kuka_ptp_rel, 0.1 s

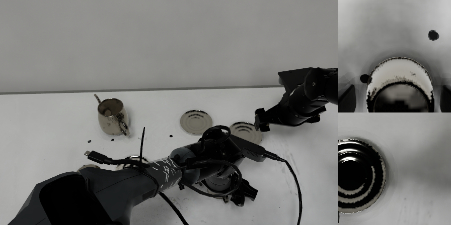R joints 4 120 -84 7 33 -14, 485 -271 79, 42 9 -90, 19 -98 -1, 99. L joints -52 141 -113 10 53 -28, 343 -107 14, 22 -10 -97, -51 -86 -2, 73. Camera 16 3 620, 69 0 -72, -2 -100 -2

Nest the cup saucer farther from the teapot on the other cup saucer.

R: GRIP(99.5)
L: PTP_REL {A1 -0.02, A2 -0.51, A3 0.42, A4 -0.02, A5 0.15, A6 0.02}
L: GRIP(73.5)
